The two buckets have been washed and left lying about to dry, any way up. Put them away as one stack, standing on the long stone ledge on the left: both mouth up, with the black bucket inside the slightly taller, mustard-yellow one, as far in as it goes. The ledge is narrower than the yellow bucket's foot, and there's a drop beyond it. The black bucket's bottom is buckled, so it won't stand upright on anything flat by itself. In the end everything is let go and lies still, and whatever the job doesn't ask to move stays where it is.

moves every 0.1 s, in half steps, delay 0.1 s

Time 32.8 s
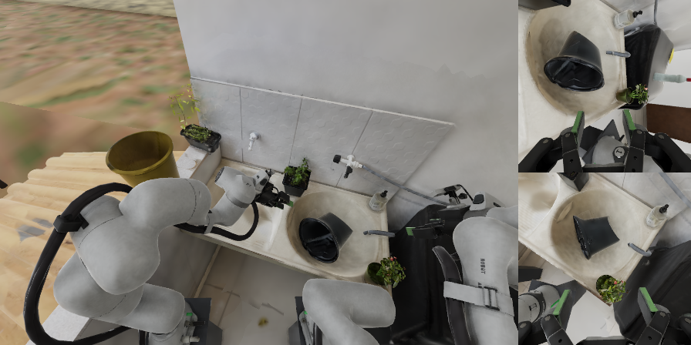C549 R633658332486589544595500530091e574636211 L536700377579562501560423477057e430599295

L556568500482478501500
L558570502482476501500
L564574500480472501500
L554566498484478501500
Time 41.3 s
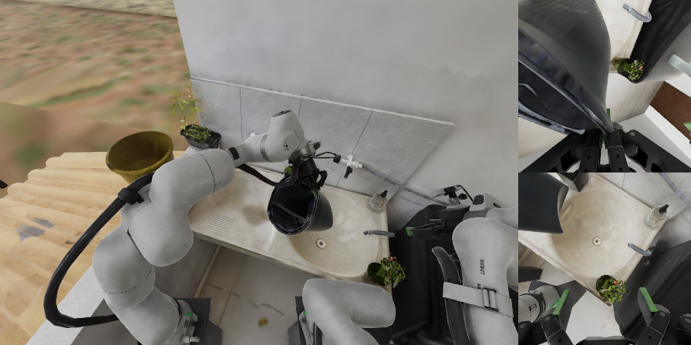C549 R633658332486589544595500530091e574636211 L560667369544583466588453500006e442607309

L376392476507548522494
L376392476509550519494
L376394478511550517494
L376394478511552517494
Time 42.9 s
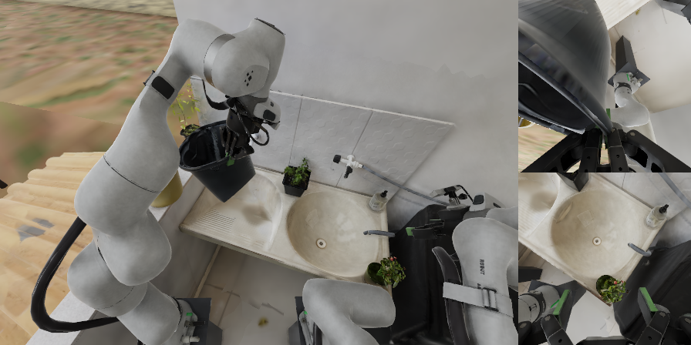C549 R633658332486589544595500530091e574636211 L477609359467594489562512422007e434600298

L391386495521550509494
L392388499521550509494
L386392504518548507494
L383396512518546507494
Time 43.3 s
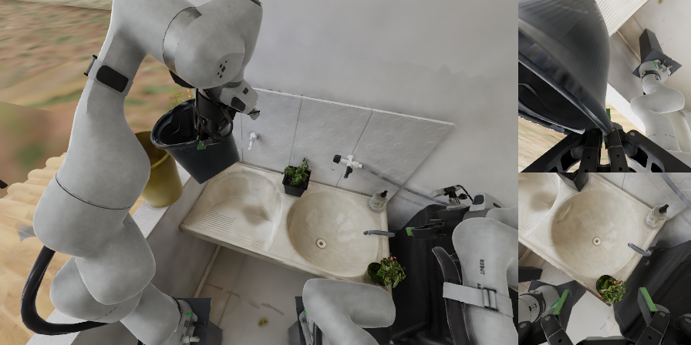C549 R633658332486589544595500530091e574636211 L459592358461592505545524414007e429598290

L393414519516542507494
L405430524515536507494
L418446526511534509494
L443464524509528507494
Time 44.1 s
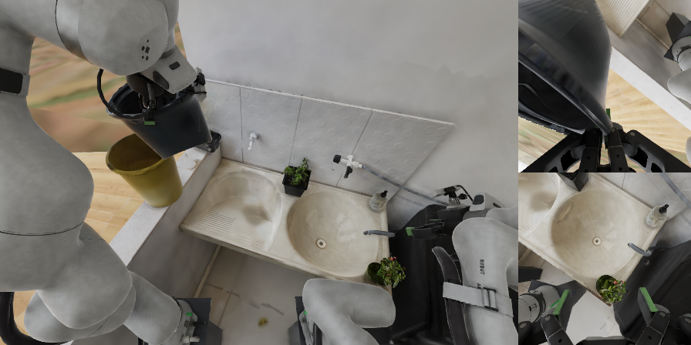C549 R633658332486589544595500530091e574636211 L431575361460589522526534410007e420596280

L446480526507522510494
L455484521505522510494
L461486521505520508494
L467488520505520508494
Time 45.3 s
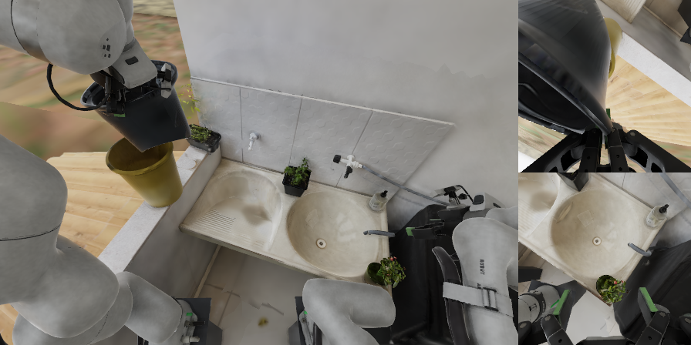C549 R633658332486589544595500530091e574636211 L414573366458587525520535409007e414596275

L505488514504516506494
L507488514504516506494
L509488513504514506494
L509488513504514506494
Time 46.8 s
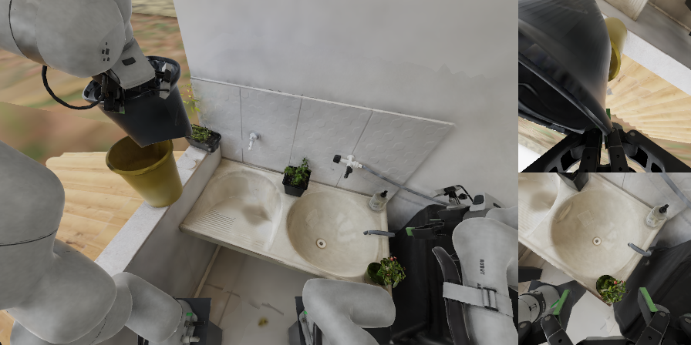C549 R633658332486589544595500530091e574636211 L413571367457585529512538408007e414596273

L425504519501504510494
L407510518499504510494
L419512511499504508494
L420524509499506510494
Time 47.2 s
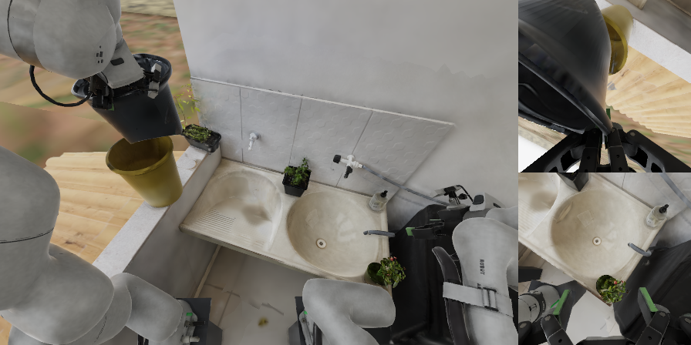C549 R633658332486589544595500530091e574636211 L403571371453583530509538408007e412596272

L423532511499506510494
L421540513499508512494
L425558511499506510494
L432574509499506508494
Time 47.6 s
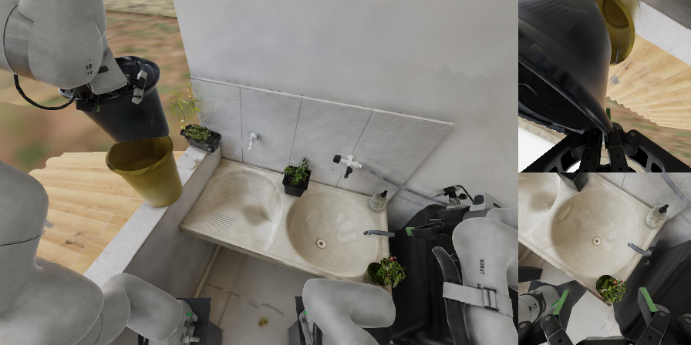C549 R633658332486589544595500530091e574636211 L392574373449580531505538408007e409597267

L440584506498506506494
L458594501
L474602498
L486606495
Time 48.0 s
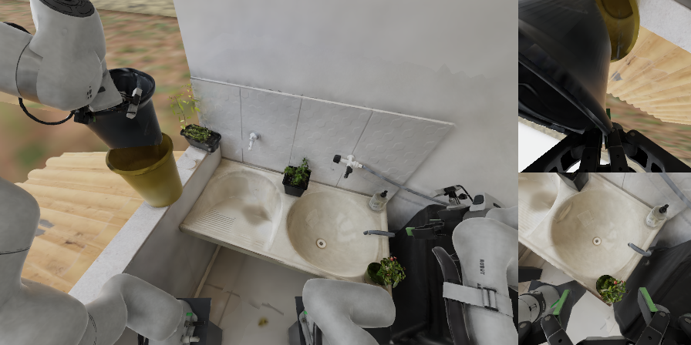C549 R633658332486589544595500530091e574636211 L383585376447579531501537407007e405599259

L493608492
L495610492
L497608492506498498494
L497608492506496496494
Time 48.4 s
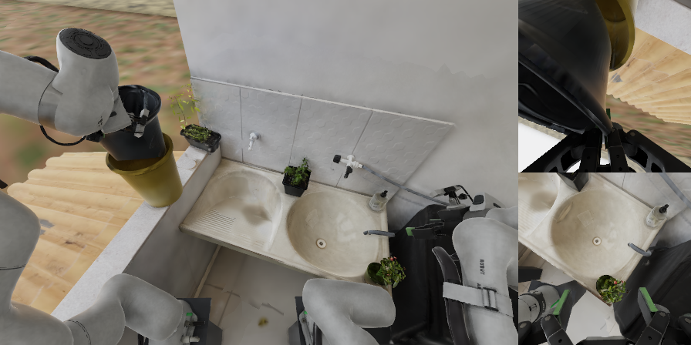C549 R633658332486589544595500530091e574636211 L382600376447579531499536407007e401602252

L497606490506496496494
L497604490504496496494
L497598490504496496494
L497592492504496496494
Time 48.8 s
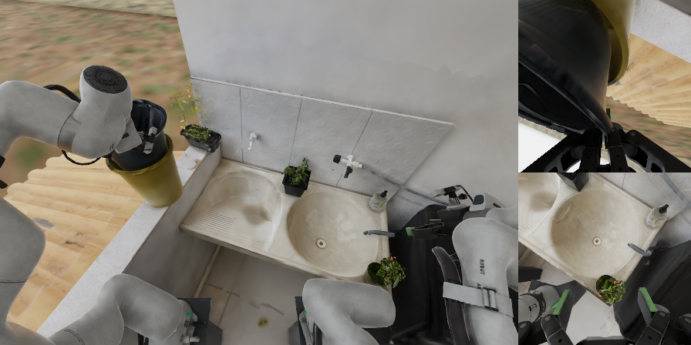C549 R633658332486589544595500530091e574636211 L382613376447579531500536407007e399604246

L497578492506496496494
L495566492506496498494
L495548492506496498494
L495538492506496496494
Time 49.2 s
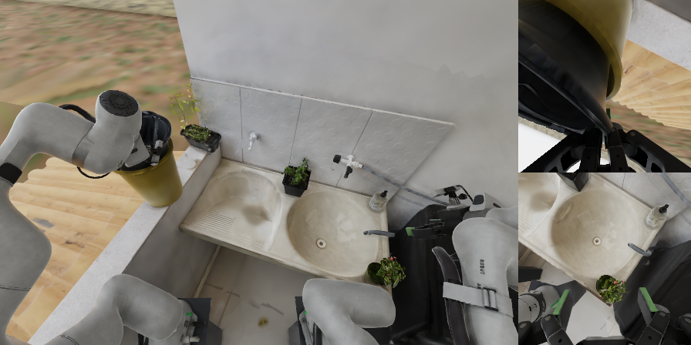C549 R633658332486589544595500530091e574636211 L382625376447579531500536407007e398606242

L496524494506496496494
L496518496504496496494
L496508496504496496540
L498504498504496496540
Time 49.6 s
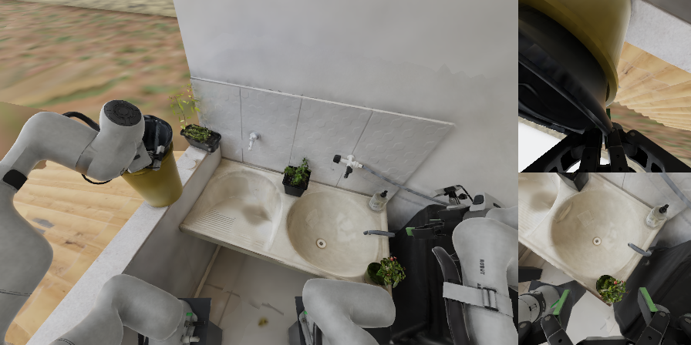C549 R633658332486589544595500530091e574636211 L382630375446578531499536407007e397608240

L498502496504496496540
L498506494502494494539
L503494490500494494530
L507482487498496496521
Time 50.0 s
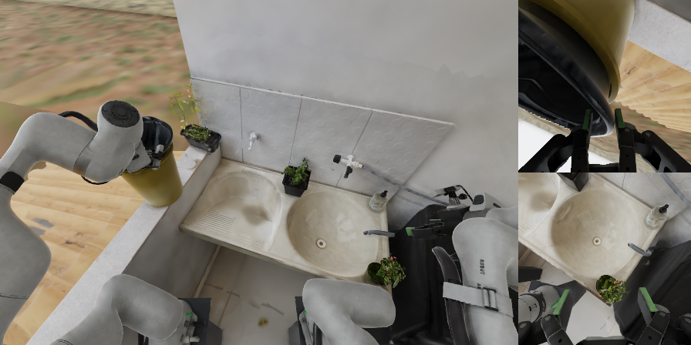C549 R633658332486589544595500530091e574636211 L382629376447578533499539408040e397608239

L519446483496496496512
L528416476496496496500
L529398454494498496521
L526396436492500495521
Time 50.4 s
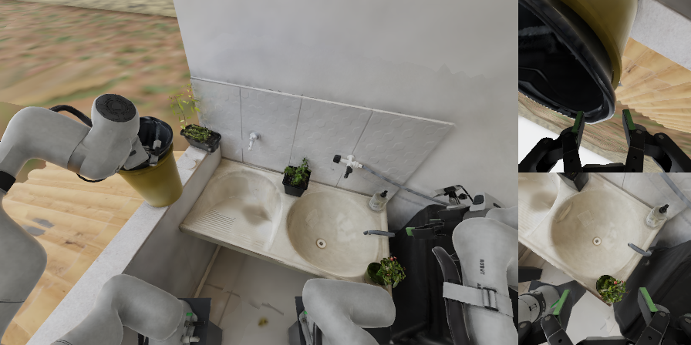C549 R633658332486589544595500530091e574636211 L383621373445576534501542409058e397608239

L518422435490502495532
L514450441491502493523
L513474451491502493514
L513490459489502493505
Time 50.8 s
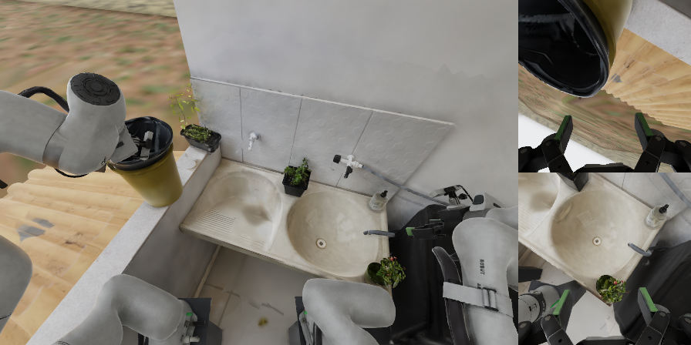C549 R633658332486589544595500530091e574636211 L384608365445576534501542409089e398609238

L514496465490502495500
L514496469490502495500
L512496471490502495500
L512496471492502495500
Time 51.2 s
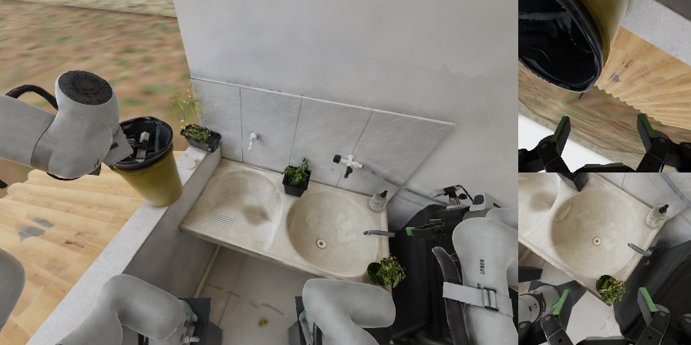C549 R633658332486589544595500530091e574636211 L384606362445576534502542409091e398610236

L512496471492502495500
L512498473492502495500
L513502479490502495500
L513504483490502495500
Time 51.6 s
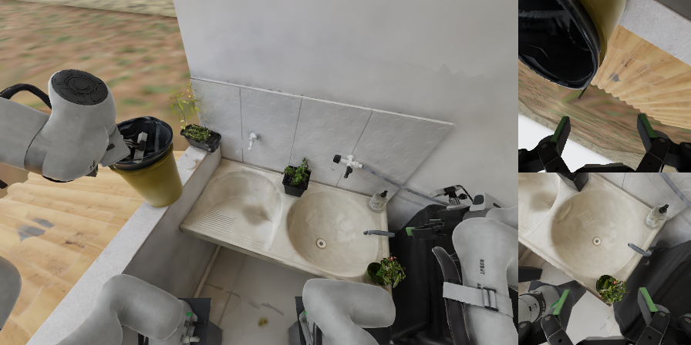C549 R633658332486589544595500530091e574636211 L384605359445576534502542409091e398611235

L511506487490502495500
L511508489490502495500
L511508489492502495500
L510504493492502495500
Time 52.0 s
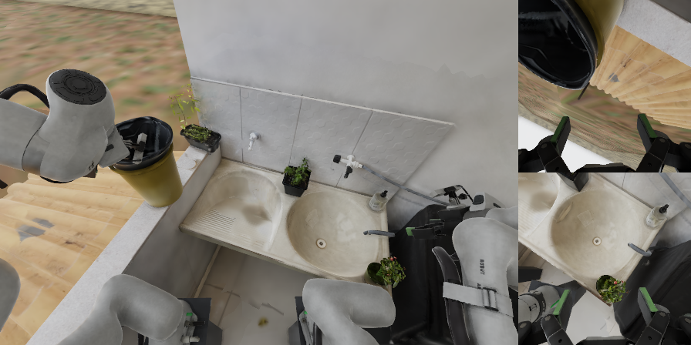C549 R633658332486589544595500530091e574636211 L384605358446577534502541409091e397611235

L506502498
L504500500
hold
hold
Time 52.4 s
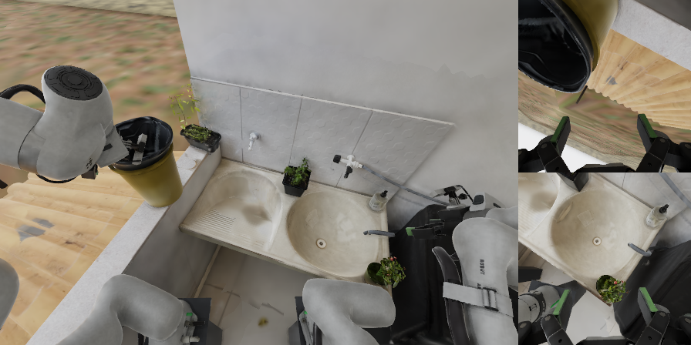C549 R633658332486589544595500530091e574636211 L385605357448579532501538408091e398610235

hold
hold
hold
hold
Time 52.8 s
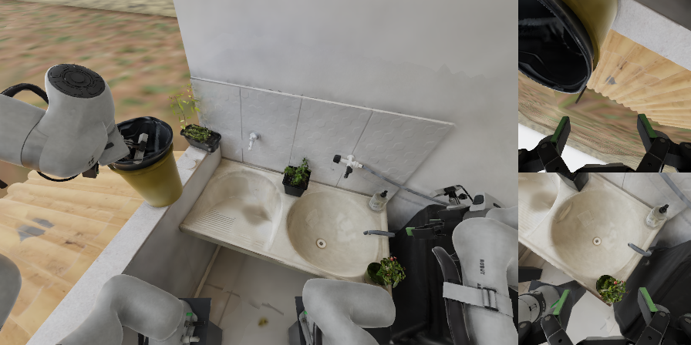C549 R633658332486589544595500530091e574636211 L386605358448579531502537407091e398610236

hold
hold
hold
hold
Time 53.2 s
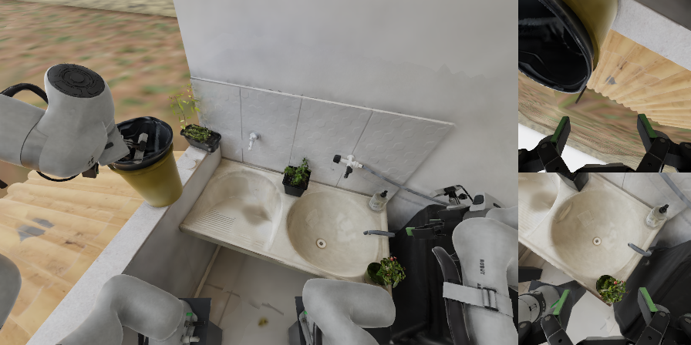C549 R633658332486589544595500530091e574636211 L385605358448579531502537407091e398610236

hold
hold
hold
hold
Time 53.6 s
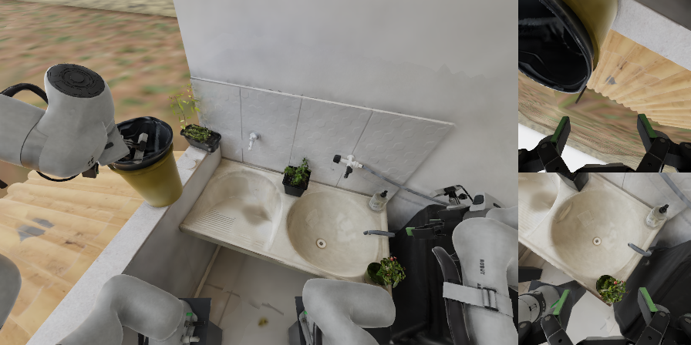C549 R633658332486589544595500530091e574636211 L385605358448579531502537407091e398610236

hold
hold
hold
hold
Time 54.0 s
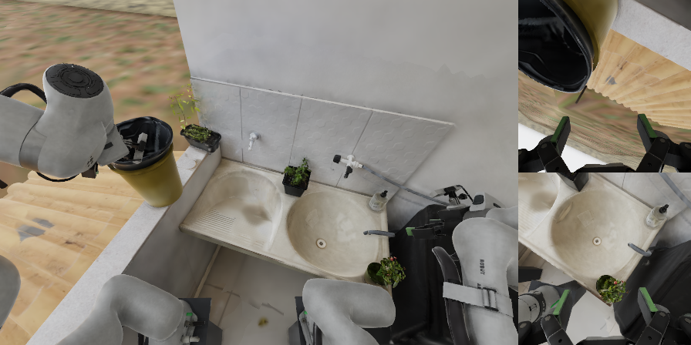C549 R633658332486589544595500530091e574636211 L385605357448579531502538407091e398610236

done
